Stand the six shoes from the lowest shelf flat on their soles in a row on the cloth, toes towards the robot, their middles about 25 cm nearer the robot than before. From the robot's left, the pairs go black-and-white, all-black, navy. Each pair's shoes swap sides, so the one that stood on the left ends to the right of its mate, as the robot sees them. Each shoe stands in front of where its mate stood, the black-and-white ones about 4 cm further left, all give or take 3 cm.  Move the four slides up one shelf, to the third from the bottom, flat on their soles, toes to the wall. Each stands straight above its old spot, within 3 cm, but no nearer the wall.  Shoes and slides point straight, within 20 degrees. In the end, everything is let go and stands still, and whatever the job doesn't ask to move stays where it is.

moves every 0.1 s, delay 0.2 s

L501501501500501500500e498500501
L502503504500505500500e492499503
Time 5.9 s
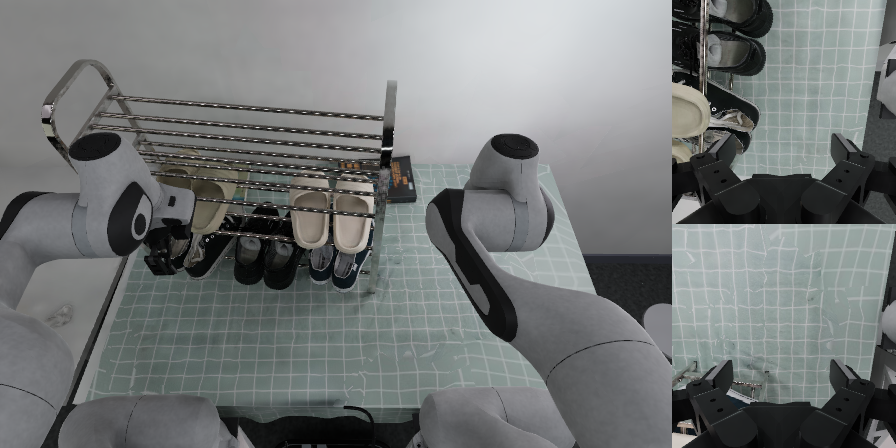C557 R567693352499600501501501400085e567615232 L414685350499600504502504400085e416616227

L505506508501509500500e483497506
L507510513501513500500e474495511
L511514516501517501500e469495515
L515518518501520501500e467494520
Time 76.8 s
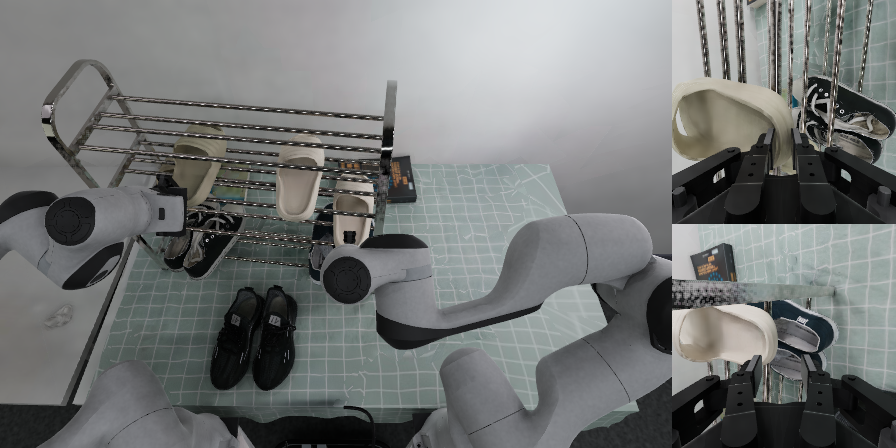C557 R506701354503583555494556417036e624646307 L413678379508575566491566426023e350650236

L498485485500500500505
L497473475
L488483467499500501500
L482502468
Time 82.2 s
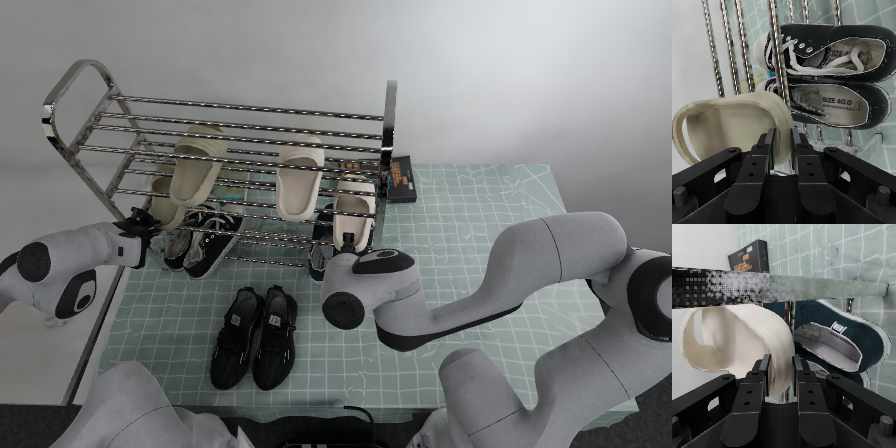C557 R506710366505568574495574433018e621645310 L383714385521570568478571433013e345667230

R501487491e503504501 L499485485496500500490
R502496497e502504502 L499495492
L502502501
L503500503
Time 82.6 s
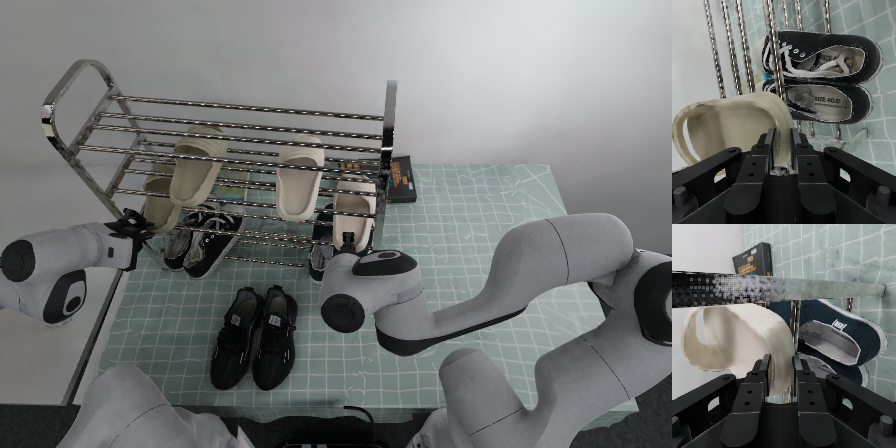C557 R507707363505568573495573432017e622646310 L382709380521573565478568430013e348665226

L501498501
hold
hold
hold
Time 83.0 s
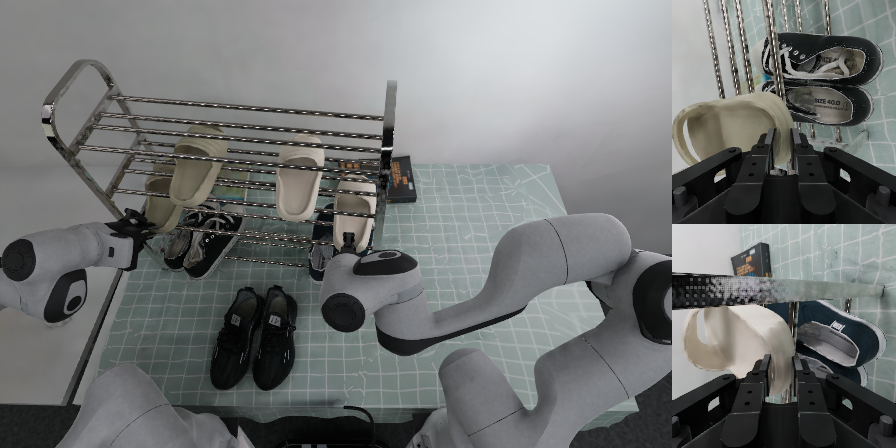C557 R507706364505568574496574433017e621646310 L383709381522573565478568430013e349666225

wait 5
R497494487497500499490 L498493487496501501490
R494488474494500499490 L497486474491502502490
R492483467493501499490 L496481465489501503490
R495489480496501500490 L498488477493501501490
R496491482495501500490 L500489480494501500490
R496489476494501500490 L499486476492502500490
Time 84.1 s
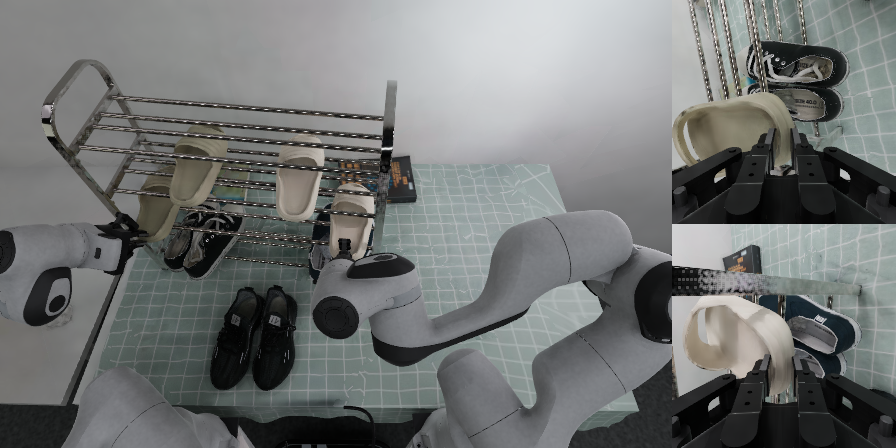C557 R504701354506573568496569427017e619644311 L381703370520581555475559423013e353665218

R494482469493501499490 L496480468490501502490
R496488480495500499490 L496486479493500501490e513490490
R496486475492501500490 L497483474491501501490e514487491
R495479464488501501490 L497476463487502501490
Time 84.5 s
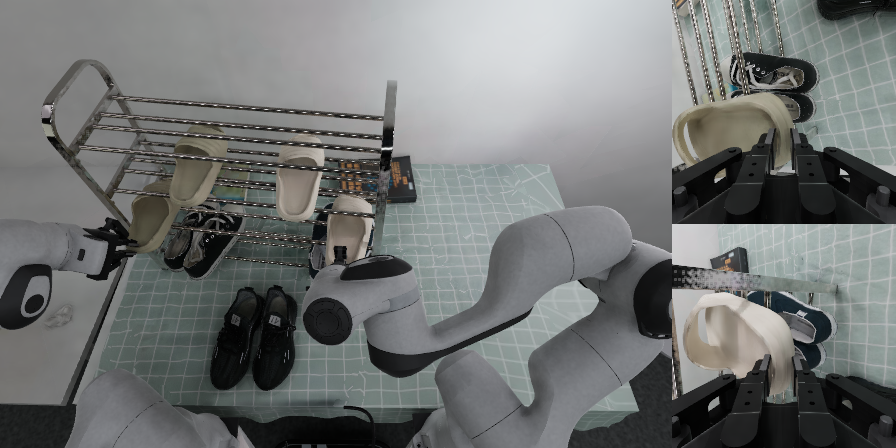C557 R501696344507578562496563422017e616643313 L380697359520587546473549417013e358664213

R493467453486500501490 L494464451484501501490
R494467456486501500490e487485497 L494464452484500500490
R495468461486501500490e490482491 L496464458485501500490
R496463463487501501490 L496459464486501501490
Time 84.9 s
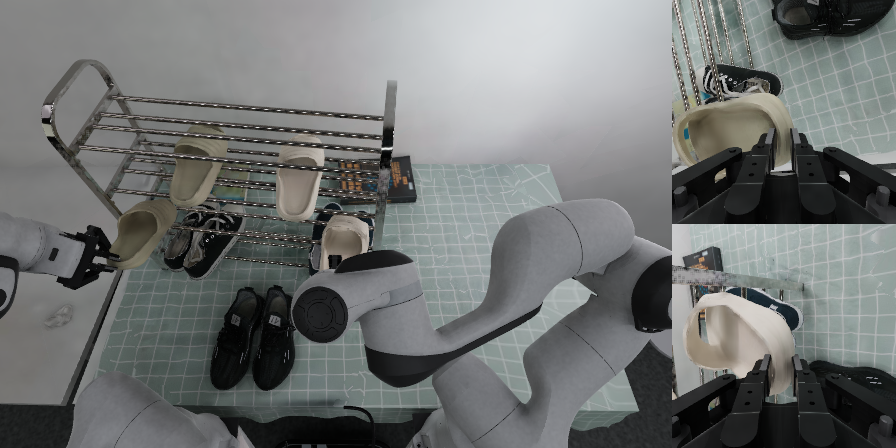C557 R498685328505588546494547412017e612640314 L378686341520594526471531410013e363659211

R497457470490500501490 L497452472489500500490e511470509
R499454477491500500490e490483489 L497449477491500500490e511469511
R498451485494500499490e489478482 L498446486494500500490
R499448489497501499490 L498444491496500500490
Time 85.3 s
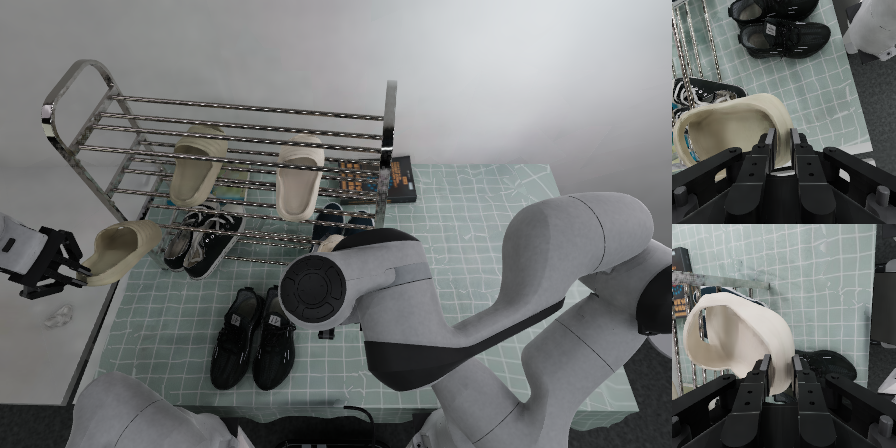C557 R496668315503595532493532406017e608634311 L377667328519598511470516406013e367650213

R501447497 L499444502500500500490
R501448502 L499444508502500500490
R502465516506500499490 L501472522508500500490
R503482526512500498490e499493489 L501499533514499499490
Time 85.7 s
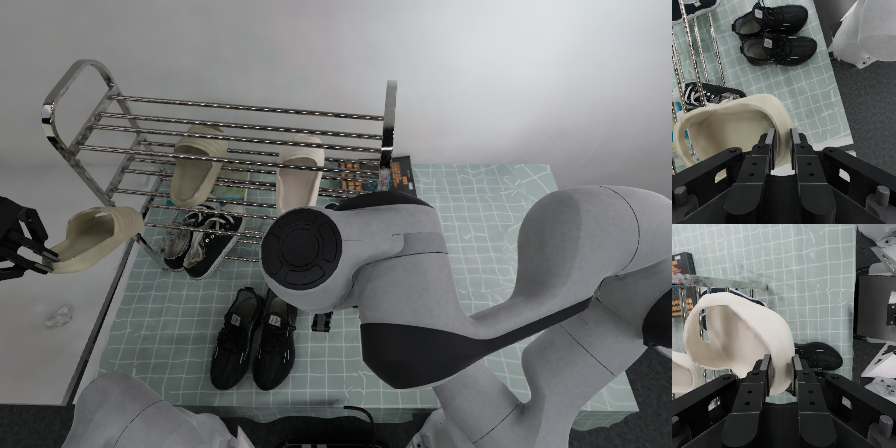C557 R496646312503595530492530405017e603626305 L376644327518598510469515406013e369642217

R502497521510500498490e504497492 L501516528512499499490
R502510519507500499490 L501521520509499499490
R502519521509500500490 L500521521509499501490
R503529525511500500490 L502528528511499501490
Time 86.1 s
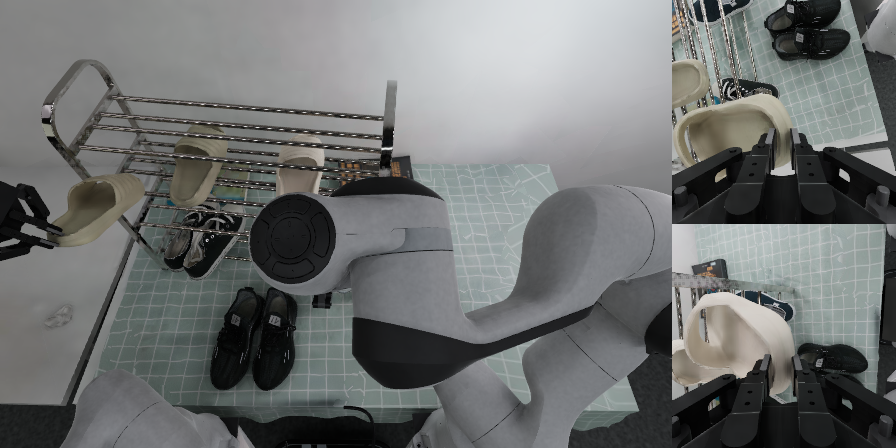C557 R497642320506590542493543410017e603625302 L377645336520595525470530410013e367644217

R502520516506500500490 L500523518507500500490
R502516516506499500490 L499517518507499500490
R502517521508500500490 L499516524508499500490
R503527526510500499490 L503526532510499500490
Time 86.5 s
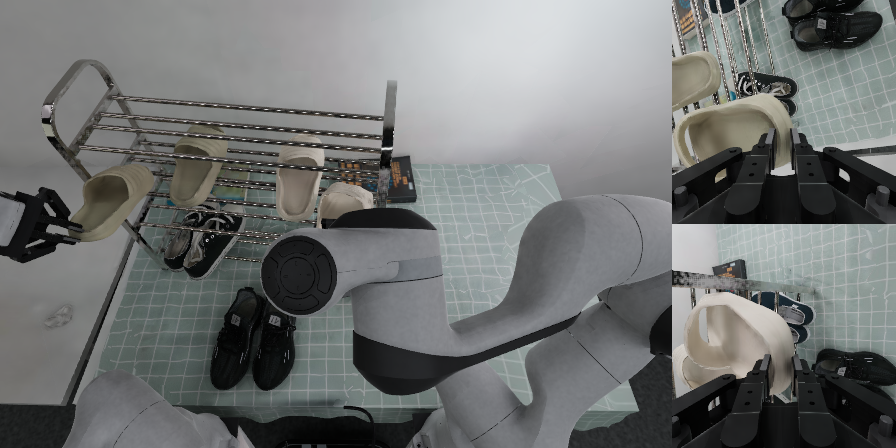C557 R498651328507585553494553416017e607627303 L378654344520591536470541414013e364650215

R502519518505500500490 L501520521507500500490
R501513518506499501490 L500513521506500500490
R502514524507500500490 L500511526506499500490
R504524531509500499490 L503519536508499500490e494496509
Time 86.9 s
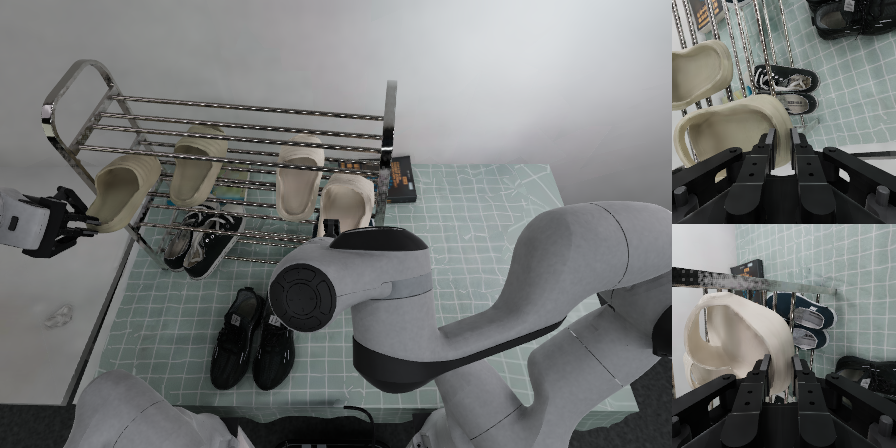C557 R499658336508578562495562422017e610630303 L379662353521587545470550419012e362653215

R501516519505499500490 L502515524505500500490
R501509518504499501490 L499509522504499500490
R503508525505500500490 L498508528505499501490
R504515533506500499490 L502513537506500500490
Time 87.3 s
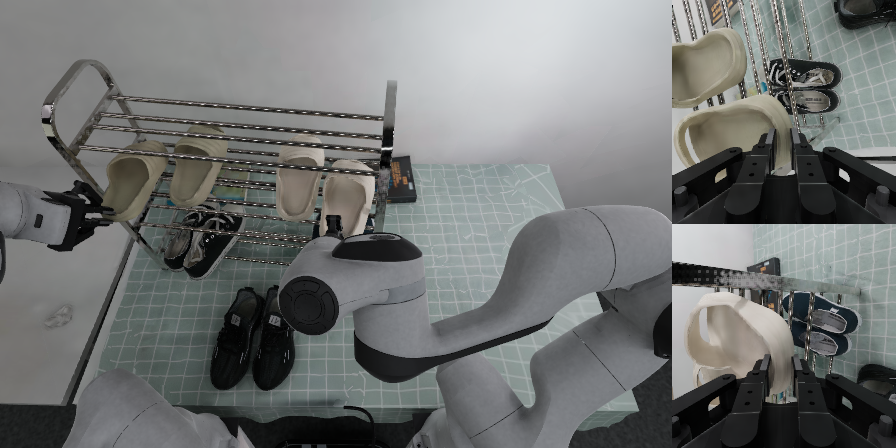C557 R500664345509572569496569428017e613632303 L381667363521583552471556423012e360652218

R503517531505499500490 L506516537505500500490
R503513527505499501490 L501511532504499500490
R502511524505500500490 L499509527504499500490
R501508516503500500490 L500506520
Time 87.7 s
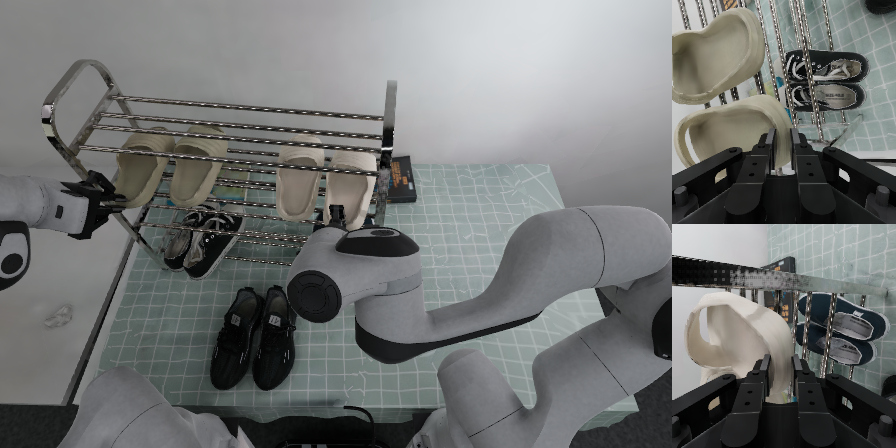C557 R502670357510566574497575434017e614633303 L382673377521579558471562427012e357649224

R500509509 L500505516
R500510507501500500490 L499505514501499501490
R501512507502500500490 L499505515
R500509506 L501505513
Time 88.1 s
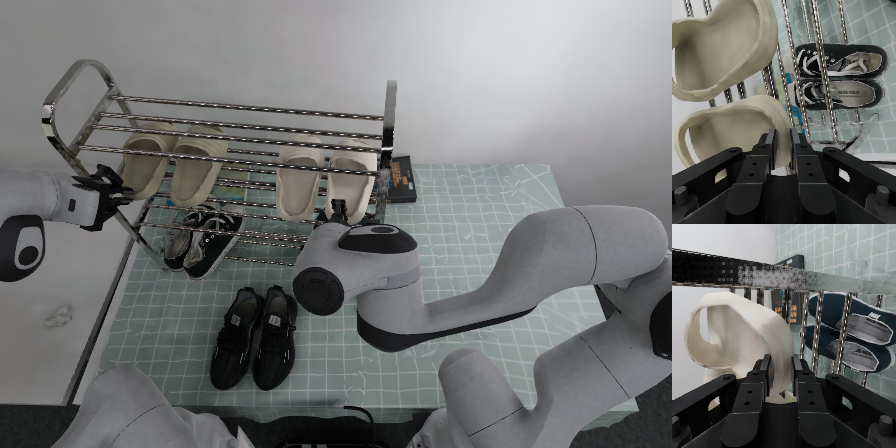C557 R503673362510564576497577436017e615634303 L383675382522577560471563428012e356647229

R500507505 L500504510502500500490
R500506505501500500490 L499503510
R500508504 L499504509
R500509503 L499503509
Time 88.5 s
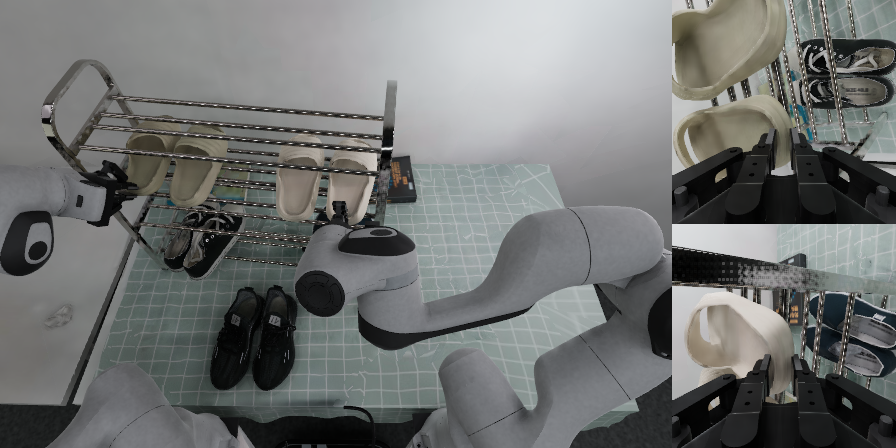C557 R503676364510562578498578438017e615634303 L383676387522576561471565430012e355645232

R501508503500500501490 L499502509
R501506503 L499501507
R501505501 L498501504
R500504500 L498501502
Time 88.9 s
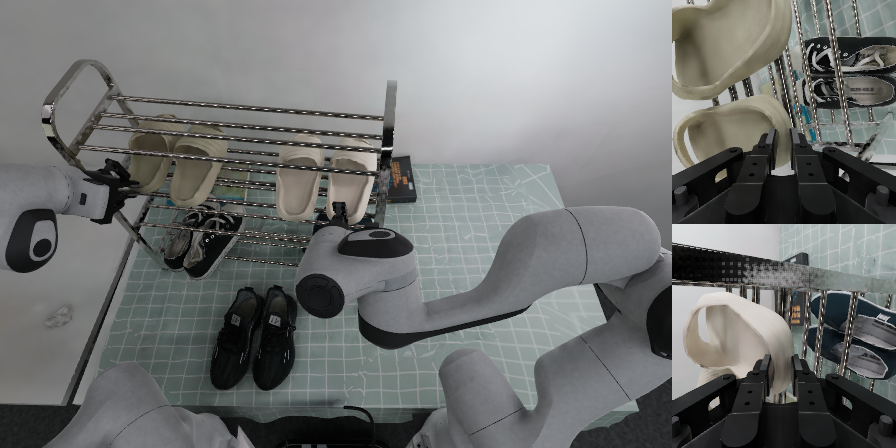C557 R503678365510561579497579439017e615634303 L384677389522576561471565430012e354644234

R500504500 L498501502
R500503500 L498501502
R500503500 L498501502
R500503500 L498501502
R500503500 L499500502
R500503500
R500503500
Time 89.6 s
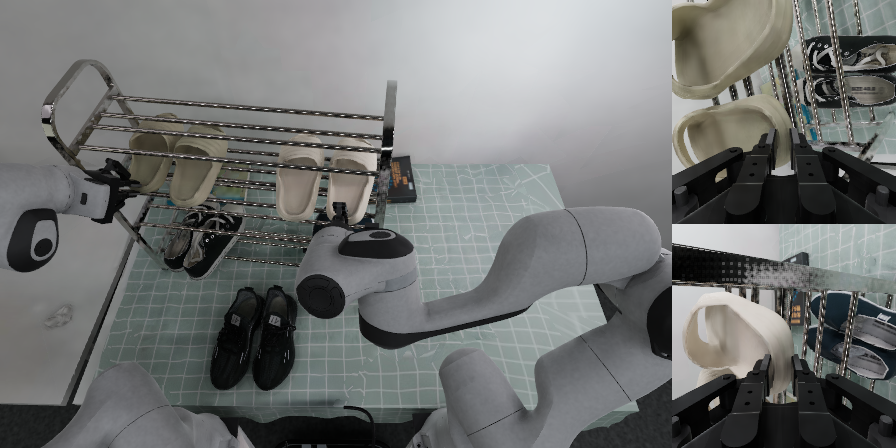C557 R503678365510561579497579439017e615634303 L384677389522576561471565430012e354644235

R500503500
hold
hold
hold
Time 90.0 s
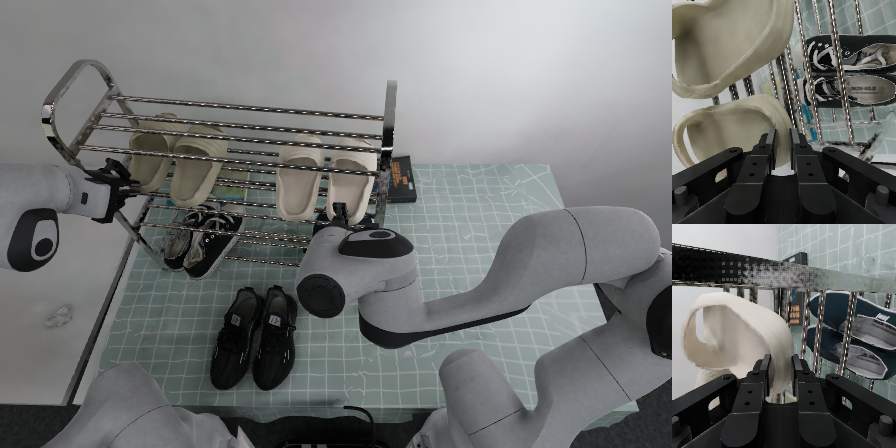C557 R503679365510561578497579438017e616634303 L384677389521576561471565430012e354644235

hold
R500499499500500500519 L499500500502500500524
R500498499500500500519 L499499499503500500524
R500497498500500500519 L500498498505499499523
R500495497501500500511 L502499495505500499515
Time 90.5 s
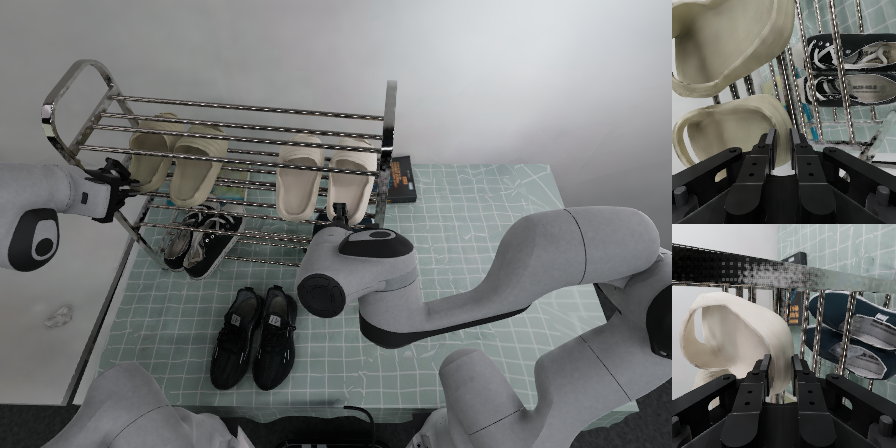C557 R503679365510562578497578438025e616634303 L383677390521575563471567431021e354644234

R499486485 L502493489504500499506
R498478474 L501487484502501499500
R499479476 L501486485
R499493476498502502500 L501490478
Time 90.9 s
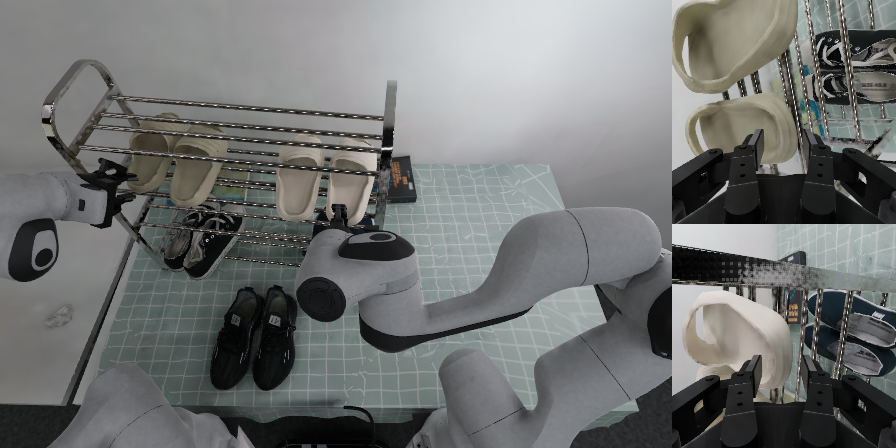C557 R502675360509562578497579438036e615634303 L382674387521570568473571435036e355647230

R498505472496503505500 L502492470497501500500
R498503473498502504500 L501492471
R501507483497504507500 L501502470494503504500
R501515491494506511500 L505514471491506506500
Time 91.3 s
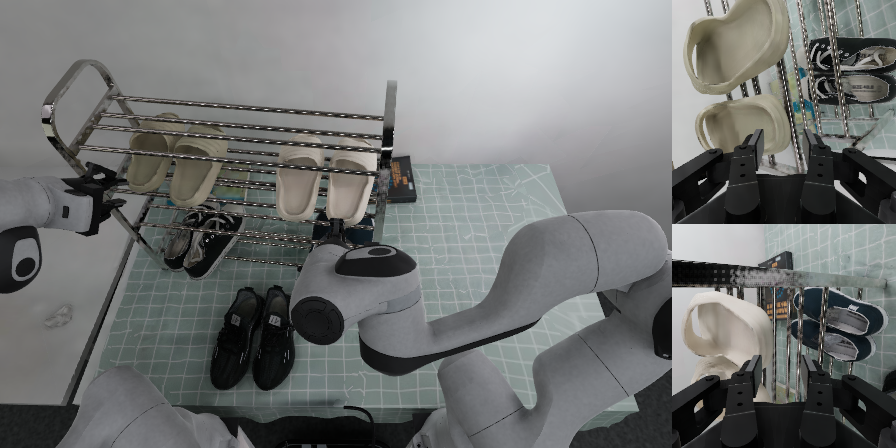C557 R500675349508565576492576436036e615634304 L381669378521572566473569433036e356652223

R501513494495504509500 L506511475492504505500
R501513494495505509500e508501491 L504513477495506506500
R499516494493507512500e509500488 L507522476494509510500
R501522496492508513500 L510528475492511510500
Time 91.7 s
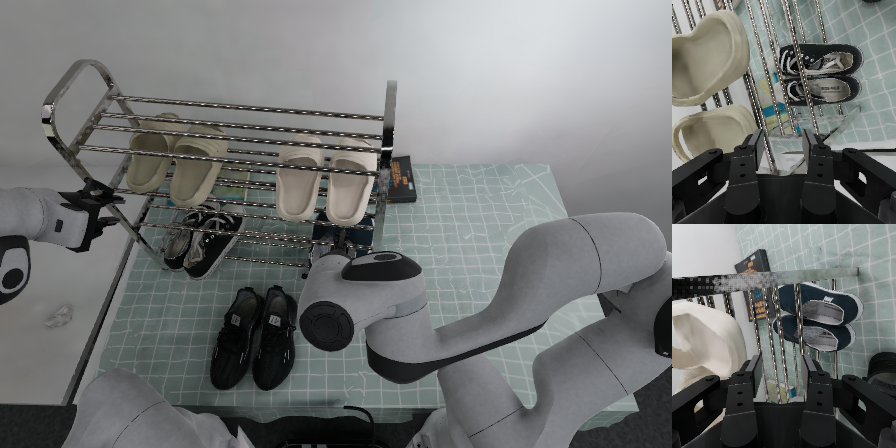C557 R500681346503572570476568431036e618637303 L381674369517580558461559429036e359654217

R501523497493509512500 L507526478493510511500
R500522497492509512500e493453398 L507526483493511510500
R502522500492511513500e479445380 L509526488493511510500
R502527500491511513500e469462402 L509527492493512510500
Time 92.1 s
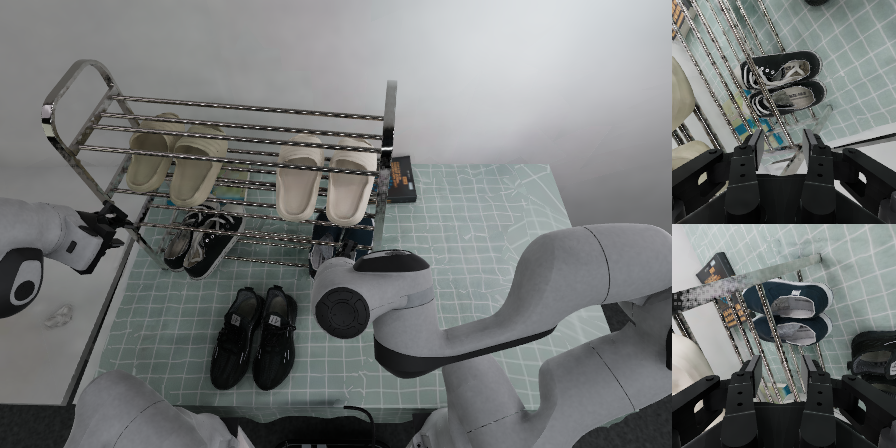C557 R500689344497579561456553428036e619633289 L384685360512588547442544432036e361655215

R501524499491510513500e471479435 L509527495493512510500
R500522501492510511500 L510528498492512508500
R499524502492510510500 L509527499492512508500
R499525504491510510500 L508527503492512508500
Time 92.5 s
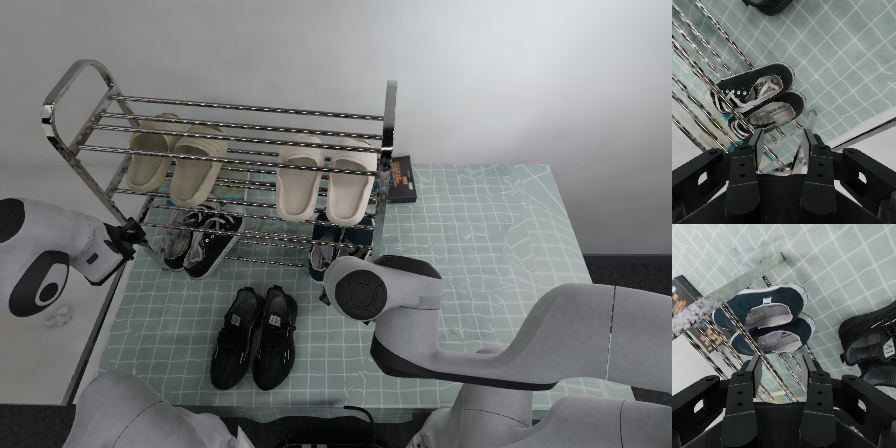C557 R500700344489585551435533431036e608619259 L387696358506593536426528439036e360651219

R500524506491510510500 L509527504492513508500
R500524508491510510495e470488495 L510528507492513507495
R500524510491510509495 L510527509492513507495
R501523514491509508500 L509525513492512506500
